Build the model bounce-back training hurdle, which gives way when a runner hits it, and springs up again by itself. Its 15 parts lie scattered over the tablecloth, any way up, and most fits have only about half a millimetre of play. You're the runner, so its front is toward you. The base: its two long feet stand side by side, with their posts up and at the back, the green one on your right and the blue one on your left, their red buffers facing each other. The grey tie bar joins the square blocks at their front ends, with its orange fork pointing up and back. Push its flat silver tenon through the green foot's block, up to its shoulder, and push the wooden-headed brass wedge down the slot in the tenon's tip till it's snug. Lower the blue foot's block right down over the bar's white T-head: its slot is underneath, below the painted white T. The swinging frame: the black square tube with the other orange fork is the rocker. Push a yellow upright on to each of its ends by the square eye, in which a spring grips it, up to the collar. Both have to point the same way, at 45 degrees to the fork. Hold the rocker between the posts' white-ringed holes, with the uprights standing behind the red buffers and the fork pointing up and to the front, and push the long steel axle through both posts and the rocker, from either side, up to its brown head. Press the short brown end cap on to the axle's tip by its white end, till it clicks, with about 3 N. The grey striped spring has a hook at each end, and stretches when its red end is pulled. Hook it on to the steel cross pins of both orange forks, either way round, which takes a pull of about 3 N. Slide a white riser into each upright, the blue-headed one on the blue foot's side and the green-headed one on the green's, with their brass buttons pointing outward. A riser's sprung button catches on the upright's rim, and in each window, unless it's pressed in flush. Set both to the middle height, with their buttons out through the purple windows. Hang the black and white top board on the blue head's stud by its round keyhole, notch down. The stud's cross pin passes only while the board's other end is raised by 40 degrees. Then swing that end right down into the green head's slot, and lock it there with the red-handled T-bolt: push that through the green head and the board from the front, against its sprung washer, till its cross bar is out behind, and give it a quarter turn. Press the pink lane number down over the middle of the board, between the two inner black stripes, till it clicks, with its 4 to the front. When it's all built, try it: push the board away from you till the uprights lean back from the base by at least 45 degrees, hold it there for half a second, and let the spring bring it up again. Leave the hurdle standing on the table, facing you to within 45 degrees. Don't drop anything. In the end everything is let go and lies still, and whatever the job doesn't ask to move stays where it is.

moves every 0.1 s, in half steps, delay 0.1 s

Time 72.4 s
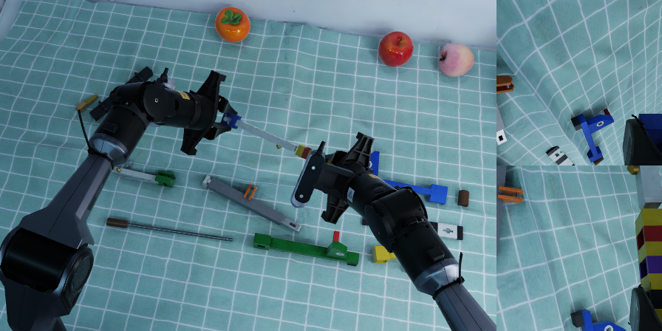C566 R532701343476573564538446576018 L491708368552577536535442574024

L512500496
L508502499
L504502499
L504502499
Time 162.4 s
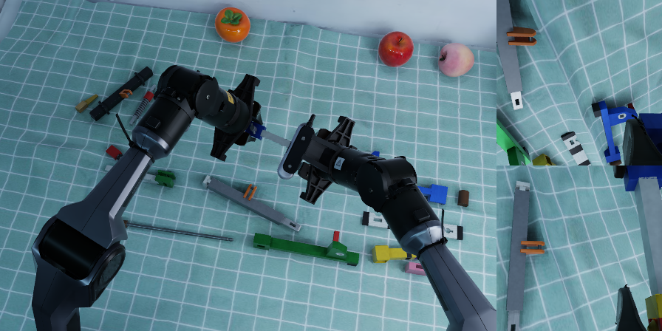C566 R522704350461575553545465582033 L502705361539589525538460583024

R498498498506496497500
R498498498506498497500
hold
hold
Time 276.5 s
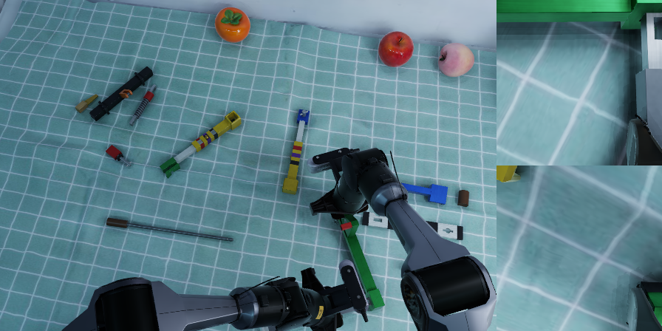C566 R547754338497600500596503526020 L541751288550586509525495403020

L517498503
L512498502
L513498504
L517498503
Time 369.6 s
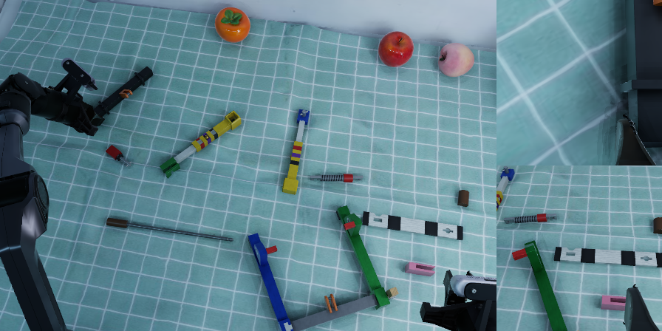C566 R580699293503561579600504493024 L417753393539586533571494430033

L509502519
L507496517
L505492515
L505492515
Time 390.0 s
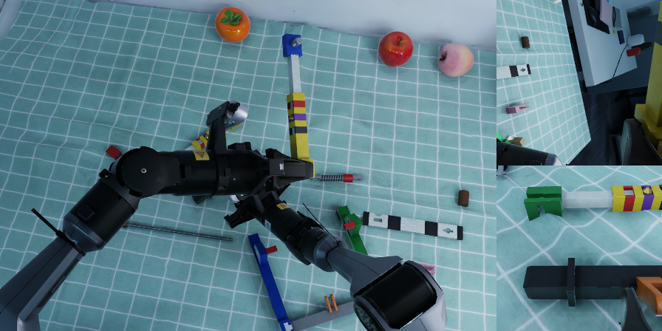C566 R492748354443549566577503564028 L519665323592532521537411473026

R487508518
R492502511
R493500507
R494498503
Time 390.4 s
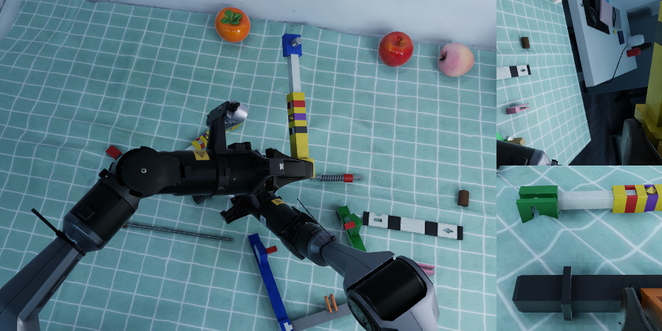C566 R491750356444549566577503564028 L519665323592532521537411473026

R496496503
R496496503
R499496504
R498496502498500500471
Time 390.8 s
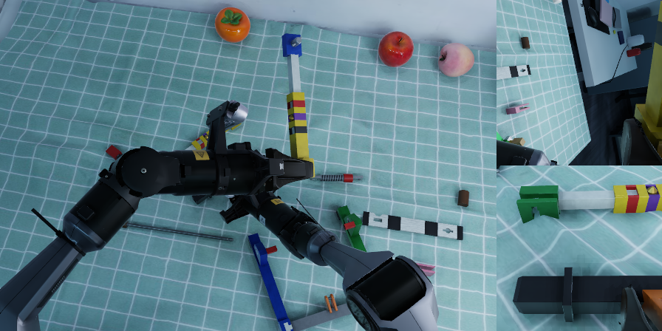C566 R490750356444550566577503563028 L519665323592532521537411473026

R498498502498498500471
R498498500500498500485
R500498500500500500485
R500498500500500500485
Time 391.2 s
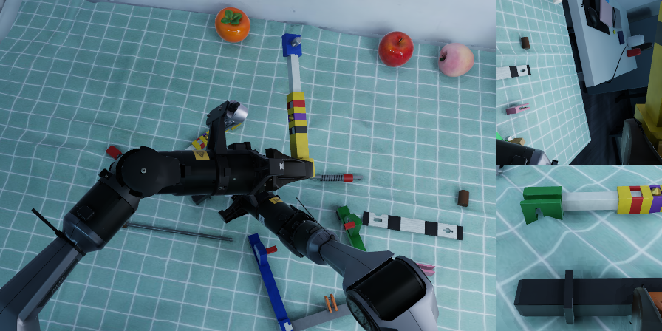C566 R490750356443550565577504564015 L519665323592532521537411473026

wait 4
R502490502
R507480503498502498490
R525464514495508495490
R545450527497514492490
R574442545497524492490 L499518516513500508490
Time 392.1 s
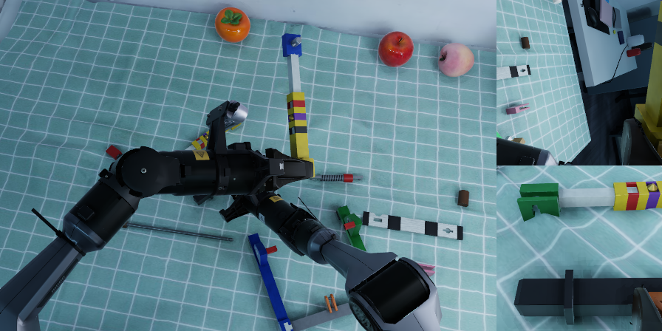C566 R491748356446554564578504563015 L519665323592532521537411473026

R599442559497532492490 L497534531527500516490
R603442558497532494490 L492560550545500527490
R597440551500530498490 L486580563557502537490
R588472518483522493490 L481588568564506544490
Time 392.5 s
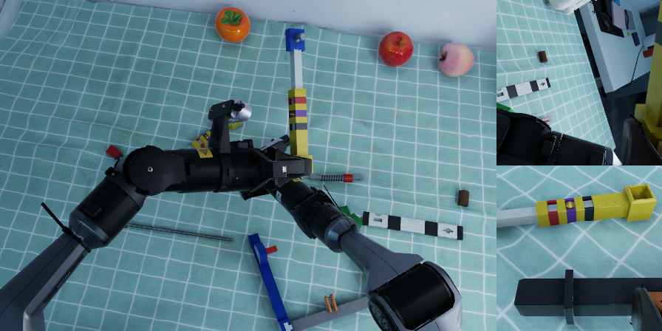C566 R505741364459558570587501550015 L519670327590536526544420459026

R585506486466516487490 L478586566564508546490
R578492491471514495490 L476582563564512546490
R572462509486514502490 L475578559562514547490
R571428525500516512490 L480572554556514544490
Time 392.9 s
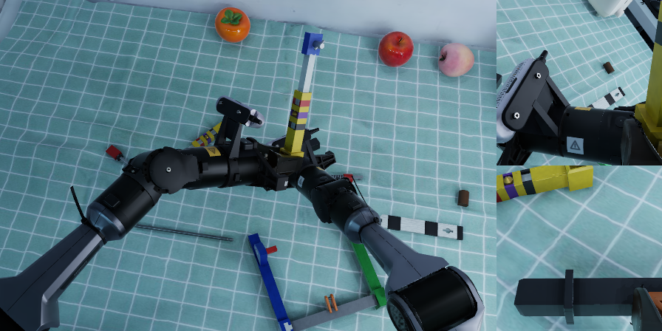C566 R519740363469571564591504540015 L517684336582546534555451433026

R572408531505518515490 L484566551549514541490
R582416507494514523490 L499554545535510529490
R590430481479510532490 L510544539523506519490
R571452460470496541490 L515530530512502510490
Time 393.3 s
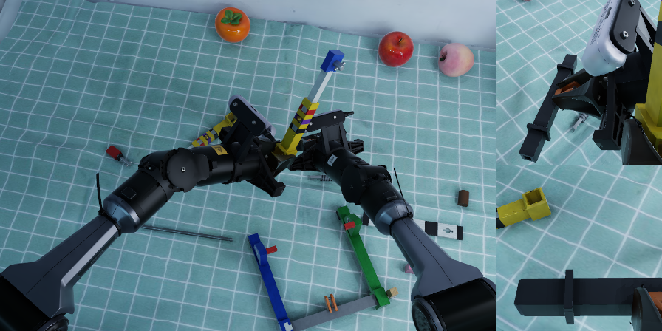C566 R531728366468570564594514531015 L516695343575553540556481420026

R547470450468486550490 L518518521507500505490
R517456457483476555490 L512502512
R500436465495472559490 L505494507
R496428478508476551490 L503490506
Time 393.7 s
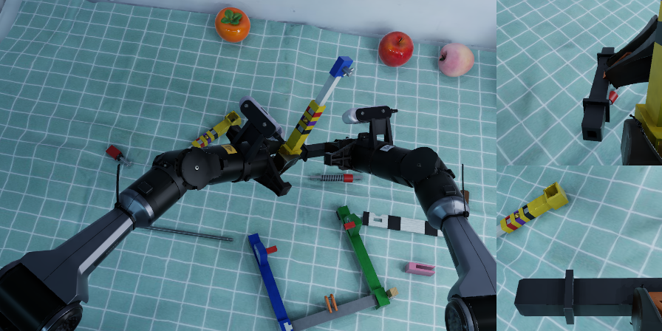C566 R539722360446567551584544532015 L518700346574554541556485419026

R498428488515482542490 L501490504
R497450492512490526490 L501490504
R499472494508494515490 L501490504
R499486496503498508490 L501492504
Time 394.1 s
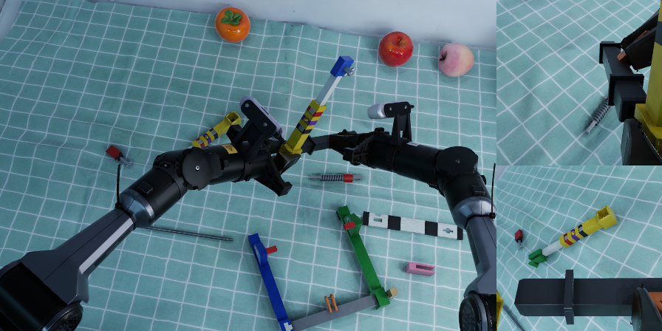C566 R538713359430551549571558540015 L518700346574554541556486418026

R501494496 L500496502
R501494496
R501496496
R501496496
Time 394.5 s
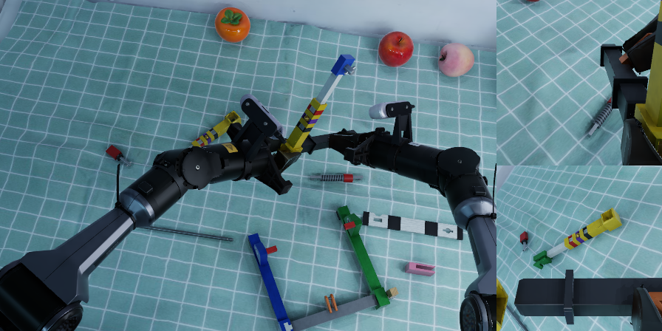C566 R538713359428550549569559541015 L519699347574554542556487418026

R502496498
hold
hold
hold
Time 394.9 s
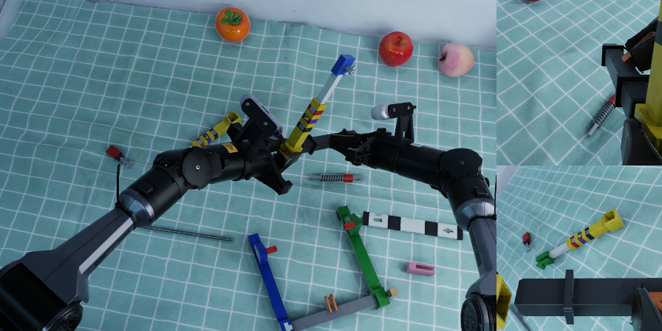C566 R538712358428549549569560541015 L519699347574554542556486418026

hold
L503502504
L503504508
L506506509
L506508511
L504506510
L503504506
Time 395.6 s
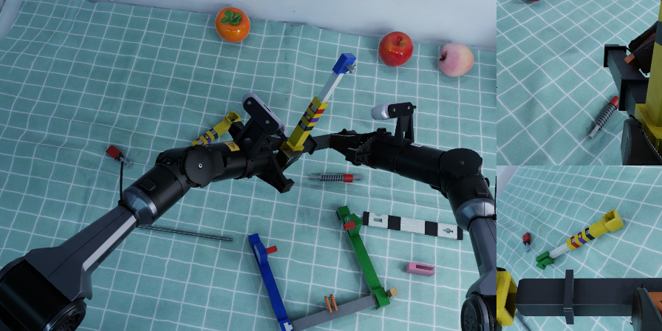C566 R538712358428549549569560541015 L519700348573554542556486418026

L501500504
hold
hold
hold
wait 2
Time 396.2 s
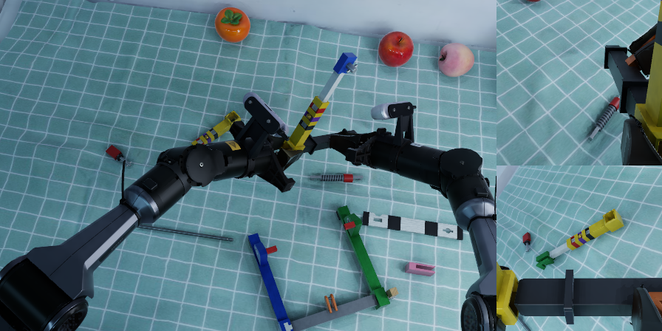C566 R538712358428549549569560541015 L520700348574554541556486418026

hold
L503504504
L505506503
L505504503
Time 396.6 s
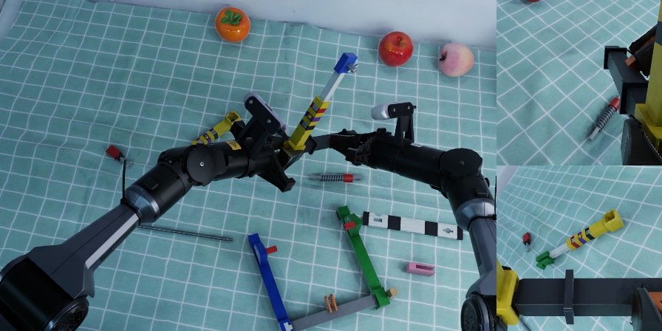C566 R538712358428549549569560541015 L520701348574554541556486418026

hold
hold
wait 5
L503504504500502500490
L505510505498504498490
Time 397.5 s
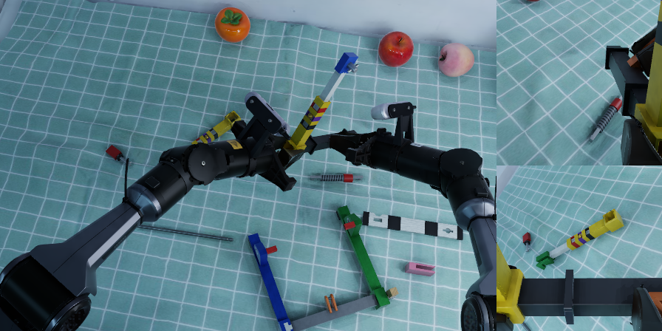C566 R538712358428549549569560541015 L520701349574554541556486418026

L505510505
L505512503
L505512503498504498490
L507512503
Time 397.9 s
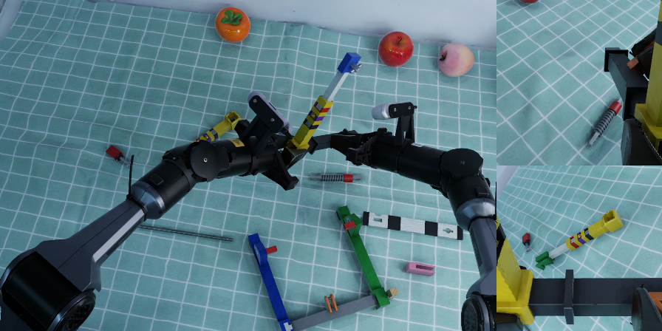C566 R539712359428549549569560541015 L522702349575553540555485418026

L511514504
L509512503
R496500499 L511514502
R496498499 L511516504
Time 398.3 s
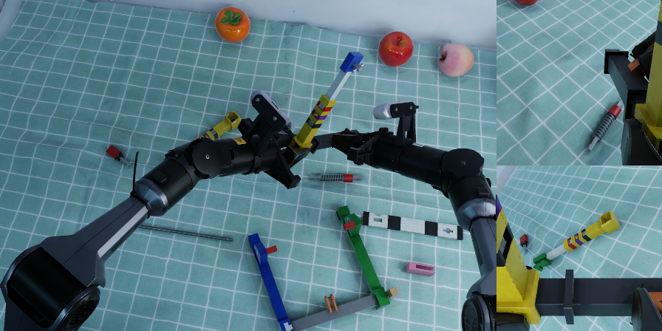C566 R539712359429549550569559541015 L523703350576552540554485417026

R495498497 L509516505
R495498497 L511518504
R495498497 L511518506
R495498497 L509518505
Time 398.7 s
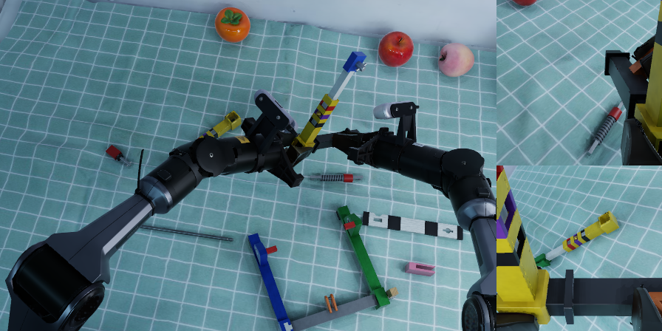C566 R540712359429549550570559540015 L525704351576552539553485417026

R496498499 L509518505
R496498499 L511518506
R496498499 L511518506
R496498499 L507516505
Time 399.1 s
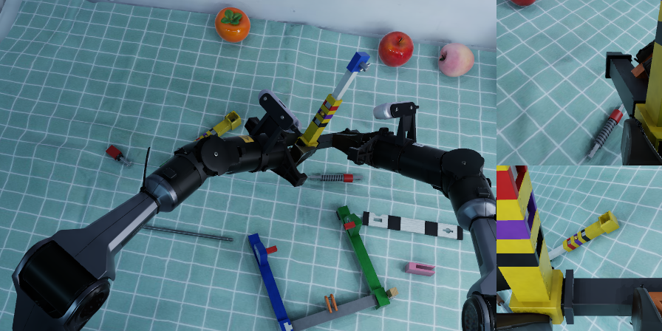C566 R540712359429549550570559540015 L526705352576552539553485417026

R496498499 L502514502
R495498497 L502514502
R495498497 L502514502
R493498497 L502512502
R493498497 L500510500
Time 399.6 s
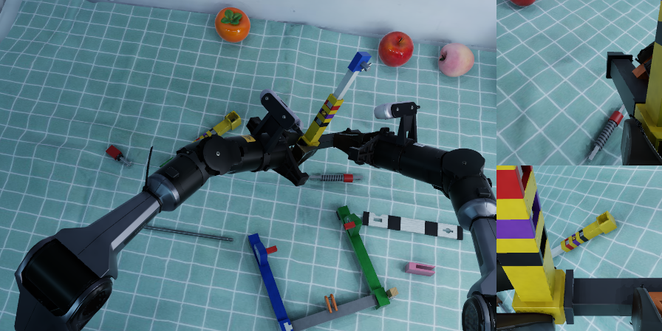C566 R540713359429550550570559540015 L527705352576552539553485417026

R493498497 L500508500
R493496497 L500508500
R493496497 L500508500
R493498497 L492496491501498504490
R495498497 L483484484501494506490
R495498497 L483486484501496504517
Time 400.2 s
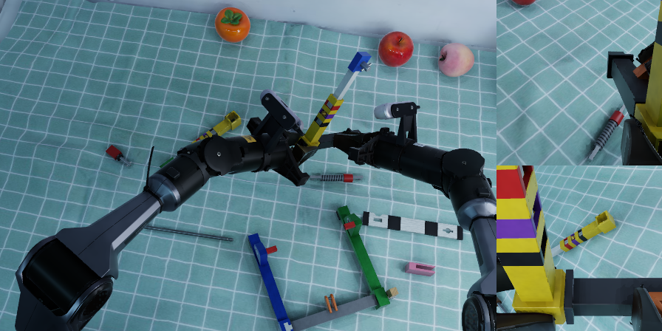C566 R540713359429550550570559540015 L527706352575553540554485417026

L488486488500498502517
R505500503 L493490493500500500513
R521504515501508496490 L494490491
R530506520501512494490 L494490489
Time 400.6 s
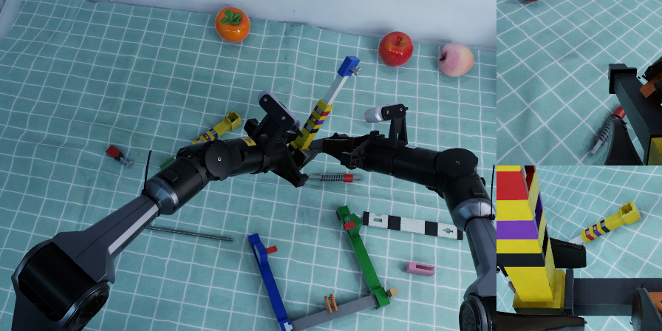C566 R535712356425548545565561544015 L526705352574554541556485419041

R528506520501512496490 L494490489
R525504516501510496490 L481482483
R516504510501506496490 L470478477
R507502505 L459472472
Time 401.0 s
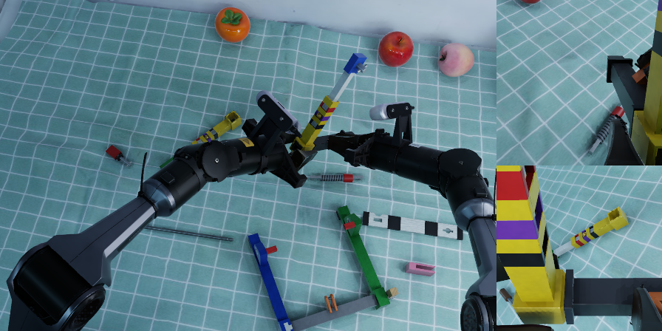C566 R538712358427549548568560541015 L524703350574553541556486418041

L453468473
L465480481
L480490489
L491502495
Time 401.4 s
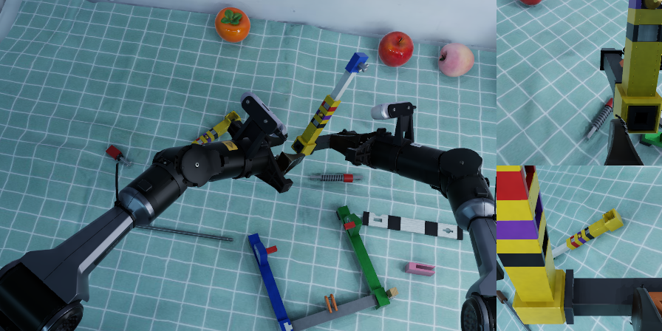C566 R538712358428549549569560541015 L519698347574553541555486418041

L495504497
L496504499
L496502499
L496502499
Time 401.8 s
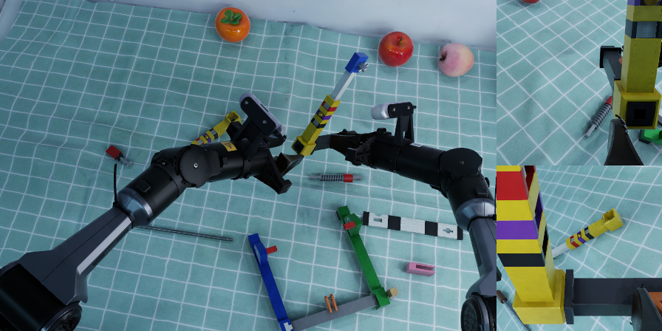C566 R538712358428550549569560541015 L518698346574553541555486418041

hold
hold
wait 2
L494484523507498503500
L487468547511498504500
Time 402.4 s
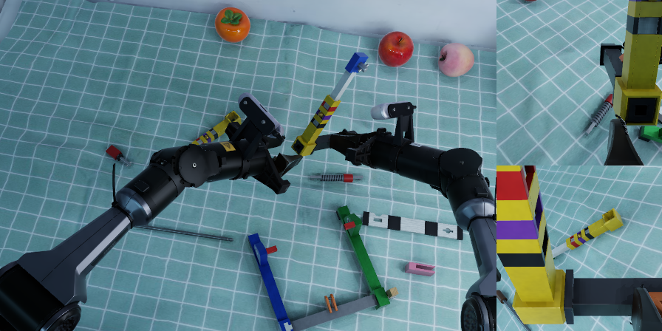C566 R538712358428550549569560541015 L518698346574554540555486418041

L472480579512498510500
L463506599509498517500
L450558605500498526500
L446594602493498532500
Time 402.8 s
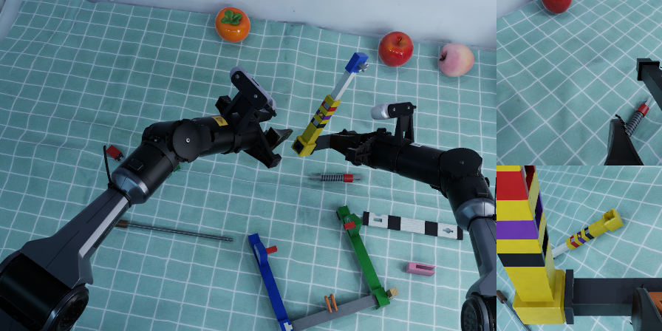C566 R538712358428550549569560541015 L513696359570556545558493419041

L436616593489500532500
L429624588485500533500
L426624581484500529500
L425624575482498527500
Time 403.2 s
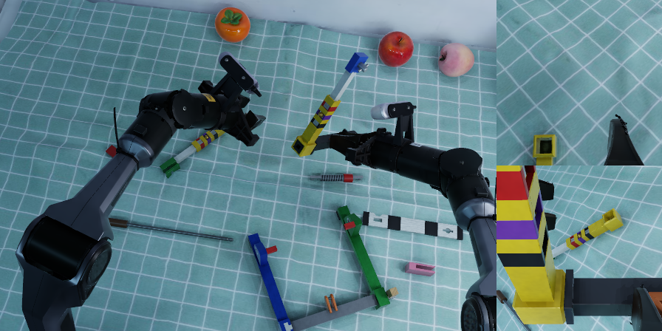C566 R538712358428550549569560541015 L501714374558570541560497420041

L433624564484498525500
L442624554483496523500
L458602539487496518500
L470582529488496514500
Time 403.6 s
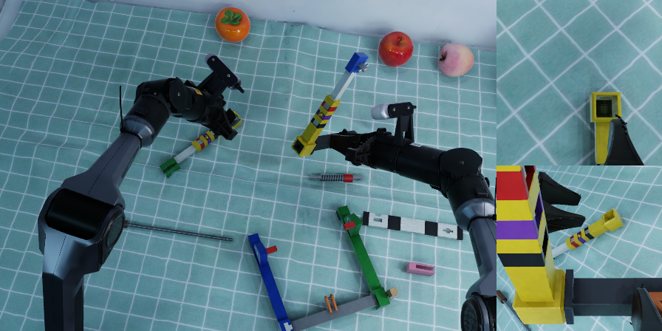C566 R538712358428550549569560541015 L490735384547581535562498422041

L486546516493498507500
L496520511
L501506506
L503502506
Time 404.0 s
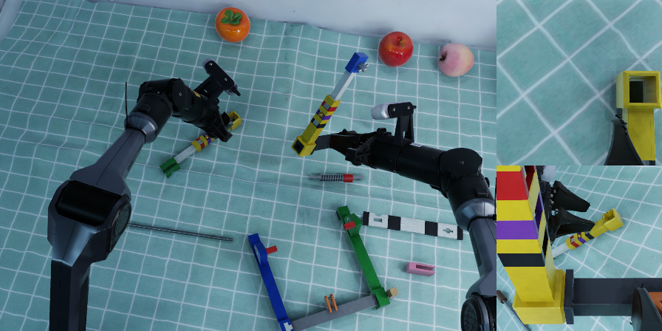C566 R538712358428550549569560541015 L487742386543585532563497422041

L503504504
L503504504
L503504504
L500504502
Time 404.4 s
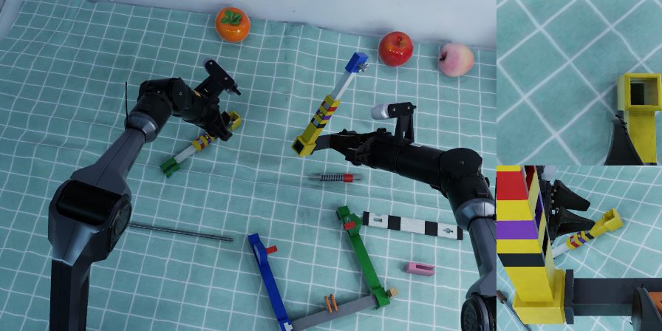C566 R538712358428550549569560541015 L487742387543585532563497422041

hold
hold
hold
L509512505
L518522509502502498500
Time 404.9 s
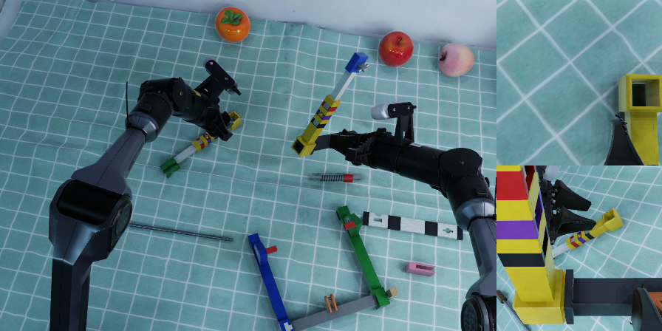C566 R538712358428550549569560541015 L487743387543585532563497422041

L523536515
L527542518
L527536518
L529530516
